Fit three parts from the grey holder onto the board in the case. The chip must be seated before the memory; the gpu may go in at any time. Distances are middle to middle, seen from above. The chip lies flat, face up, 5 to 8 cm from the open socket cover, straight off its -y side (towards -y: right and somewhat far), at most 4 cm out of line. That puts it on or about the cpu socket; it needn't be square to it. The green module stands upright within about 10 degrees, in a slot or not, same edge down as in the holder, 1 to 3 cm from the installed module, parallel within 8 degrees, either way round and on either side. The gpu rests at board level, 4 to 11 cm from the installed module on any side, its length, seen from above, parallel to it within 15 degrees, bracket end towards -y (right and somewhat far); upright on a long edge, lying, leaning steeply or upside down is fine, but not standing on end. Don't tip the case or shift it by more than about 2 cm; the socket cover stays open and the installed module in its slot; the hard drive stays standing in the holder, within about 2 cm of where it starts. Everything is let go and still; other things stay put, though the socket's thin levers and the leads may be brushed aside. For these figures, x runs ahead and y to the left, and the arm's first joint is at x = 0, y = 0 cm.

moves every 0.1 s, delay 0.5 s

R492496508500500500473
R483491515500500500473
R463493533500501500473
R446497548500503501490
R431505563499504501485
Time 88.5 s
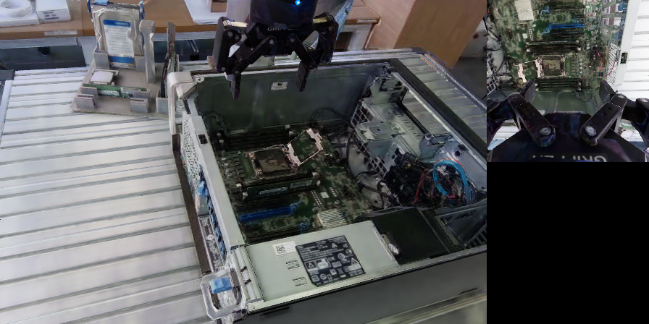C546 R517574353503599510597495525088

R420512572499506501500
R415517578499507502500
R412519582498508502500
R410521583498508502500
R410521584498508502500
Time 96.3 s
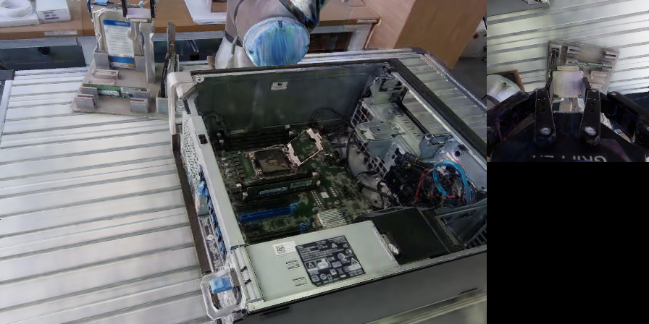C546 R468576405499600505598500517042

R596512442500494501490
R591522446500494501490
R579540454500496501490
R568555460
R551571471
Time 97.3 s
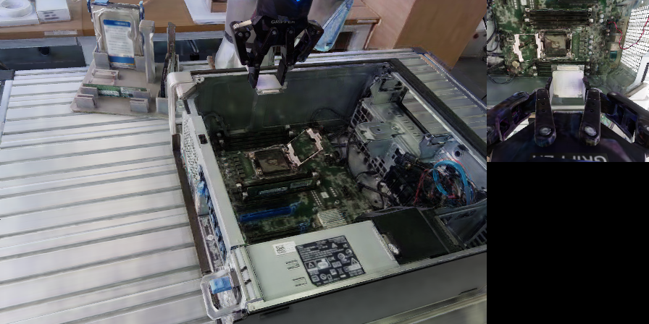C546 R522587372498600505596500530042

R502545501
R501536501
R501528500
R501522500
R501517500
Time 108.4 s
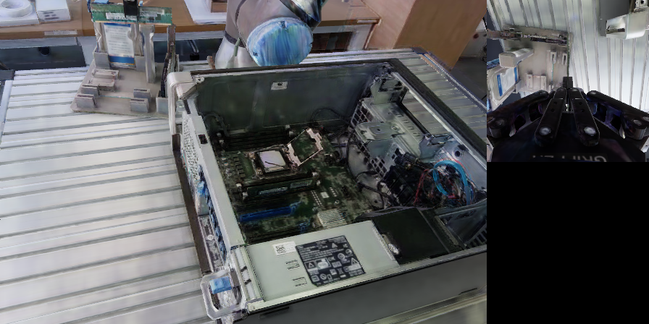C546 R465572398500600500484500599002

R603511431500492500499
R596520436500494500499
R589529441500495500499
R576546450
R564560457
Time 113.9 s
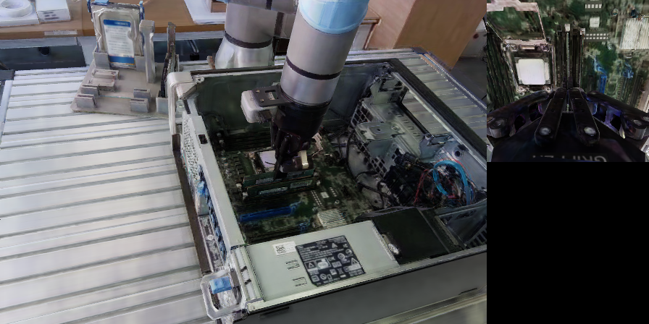C546 R529616354499600501471499596002

R497503500
R498502500
R498502499
R498501499
R498501498
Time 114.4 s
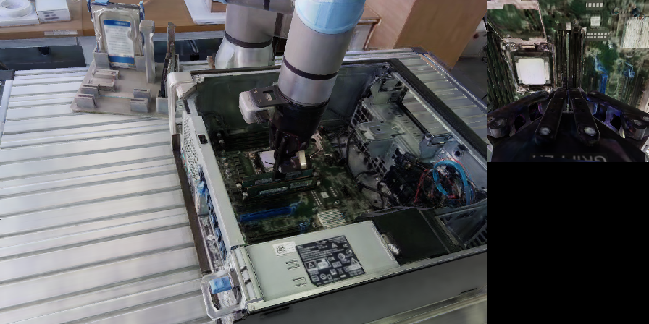C546 R529616354500600500471499596002

R498501498
R499500497
R499500498
R500500499
R500501500
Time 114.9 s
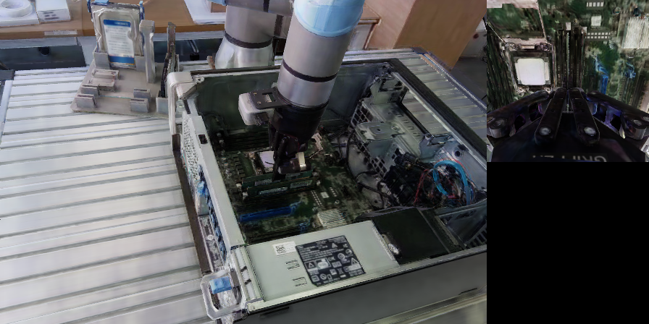C546 R529617354500600501471499596002

R501501501
R501502501
R502502501
R502502501
R502502501
R502501501
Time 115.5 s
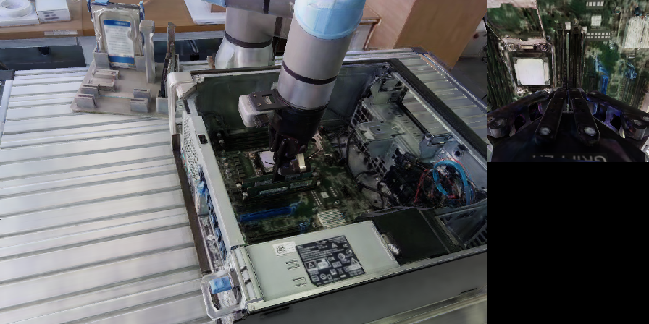C546 R529618354499600501471499596002

R501501501
hold
hold
hold
hold
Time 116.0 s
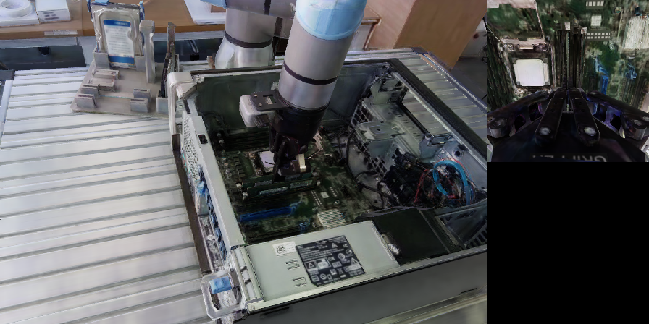C546 R529618354499600501471499596002

R500499500500500500514
R500499500500500500505
R500499500500500500505
R500499500500500500505
hold
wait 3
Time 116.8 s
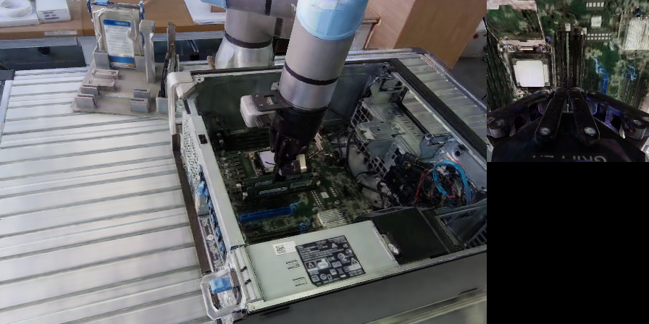C546 R530618354499600501471499596005

R499491500
R499483500
R499467500500502500526
R499453500500504500526
R498434500500517500526
R498418501500531500526
R500500500500500500519
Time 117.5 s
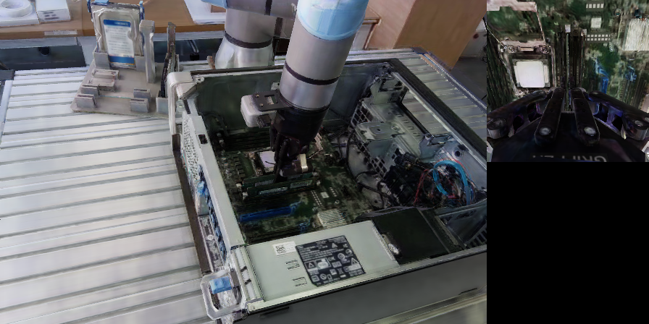C546 R530617354499600501471499596006

R500500500500500500514
R499515505500493500500
R498520505499492500500
R498516506500495500500
R499512505
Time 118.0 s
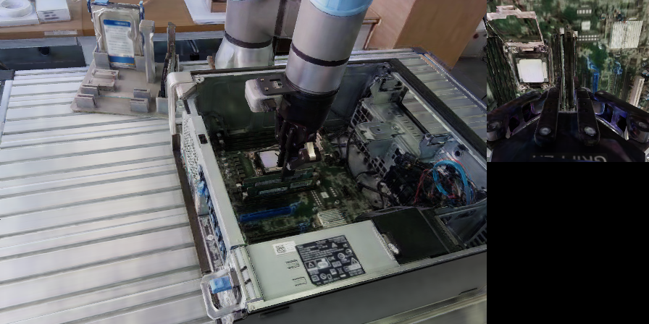C546 R531609352500600500476500597023

R499508506
R499506506
R499504505
R499503505
R499503505
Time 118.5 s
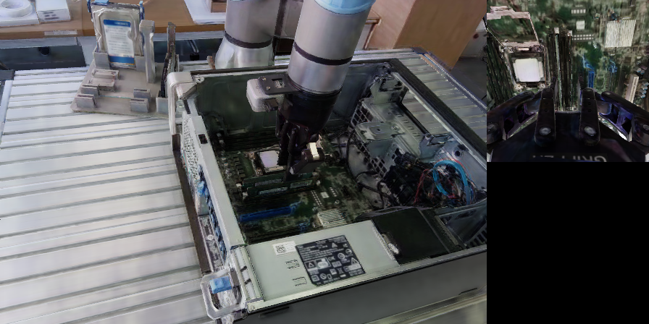C546 R531610351500600498473502596031

R499503505
R499503505
R499502504
R500501501500500500500
R500500500
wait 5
R500493501
R500485501
R499468501500502500500
R498454501500504500500
R494436503500518500500
R490422507500530500500
R482421517500540500500
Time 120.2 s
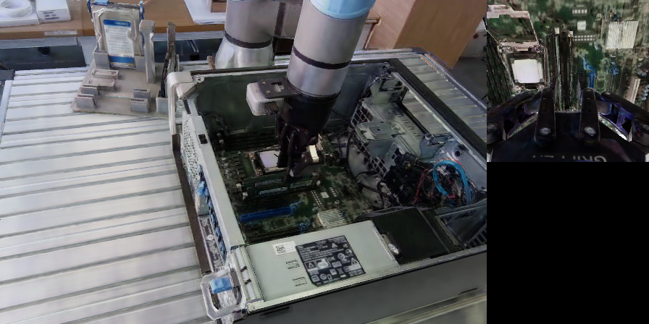C546 R532611351500600498472502596031

R476424525500545500500
R465435538499548500500
R456446548499551500500
R447461557499553500500
R441473565500555500500
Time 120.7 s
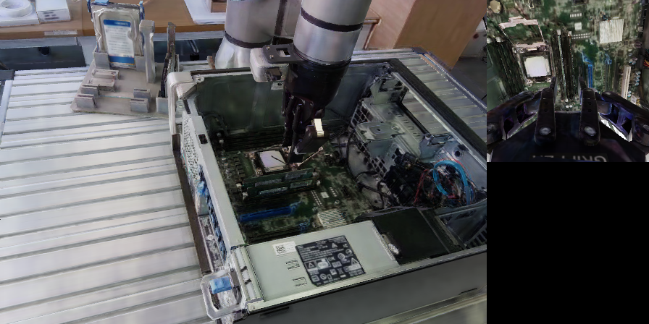C546 R530595353500600499488501599031

R438485570500557500500
R436492574500558500500
R435496575500559500500
R434499576500559500500
R434501576500559500500
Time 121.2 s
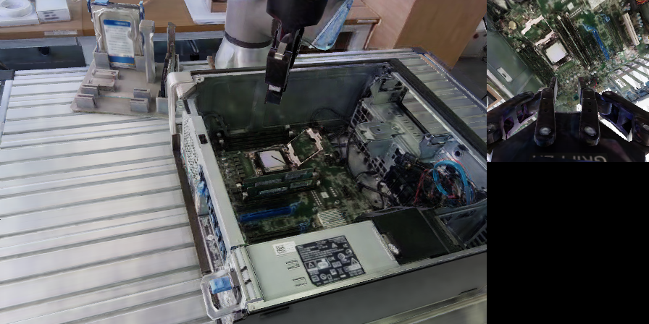C546 R520579364500600499533501594031

R434502576500559500500
R437509574500552500500
R439515571500545500500
R446528563500531500500
R453538556500520500500
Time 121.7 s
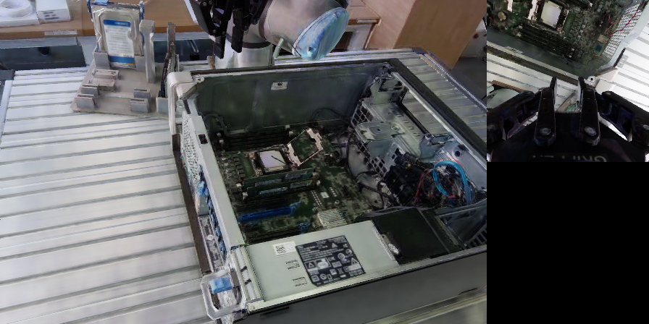C546 R498576388500600500584500554031

R463551544500511500500
R470560535500505500500
R479560524
R487557516
R492549509
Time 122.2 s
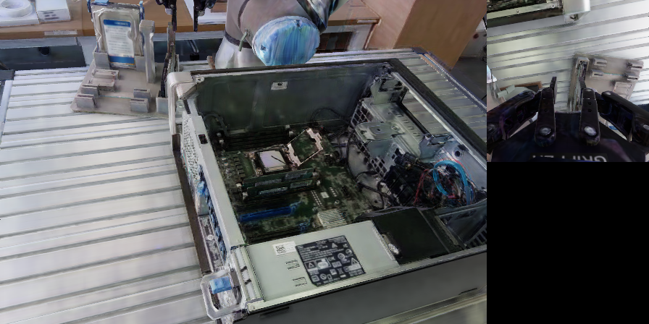C546 R479581408500600500600500510031

R496541505
R497528503
R498517501
R499509501
R499504500
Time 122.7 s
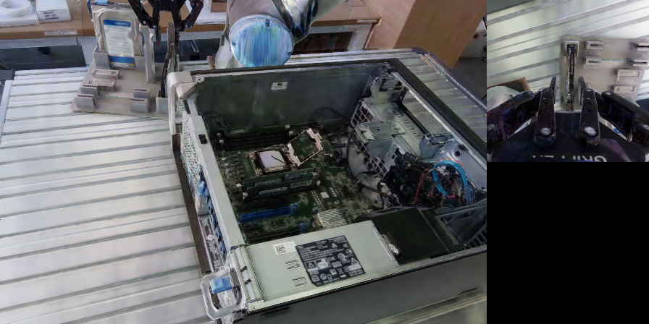C546 R472598416501600500600499506031

R499502500
hold
hold
hold
hold
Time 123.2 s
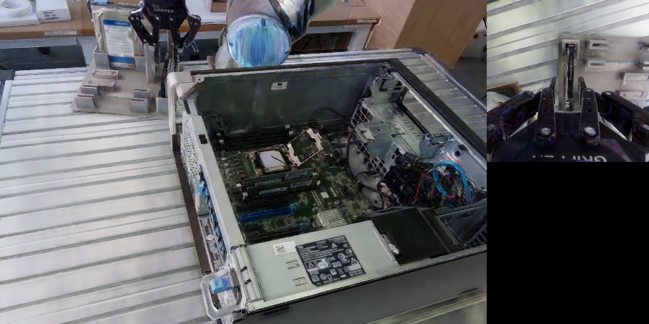C546 R472605417501600500600499506031

hold
R500506501
R500513501
R500520501
R500524500
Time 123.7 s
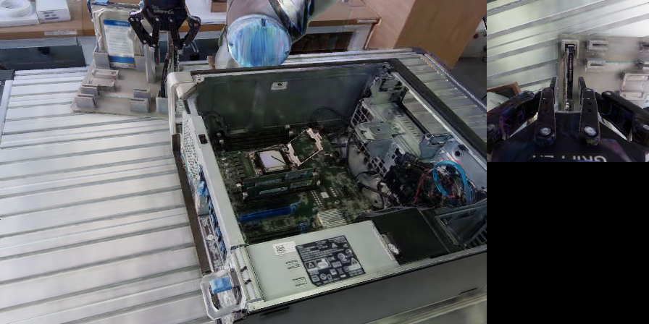C546 R471605417500600500600500505031

R500523500
R500521500
R500516500
R500511500
R501507500
R501504500
R501502500500500500469
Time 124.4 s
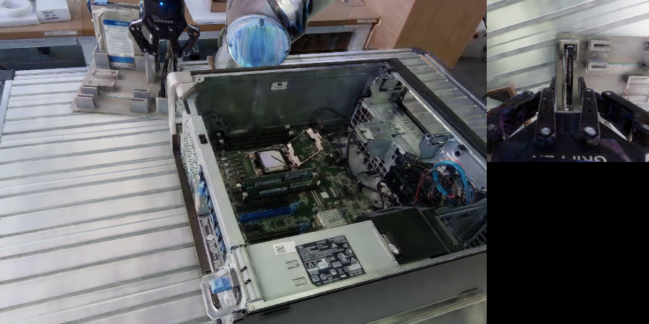C546 R471611417500600500600500505031

R500501500500500500469
R500501500500500500469
hold
R500500500500500500481
R500500500500500500484
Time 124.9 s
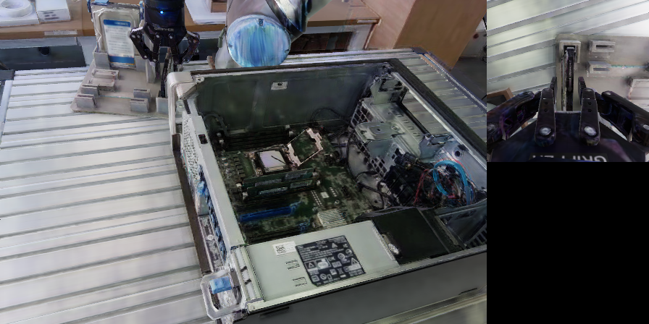C546 R471614417500600500600500505031

R500500500500500500484
R500500500500500500484
hold
hold
hold
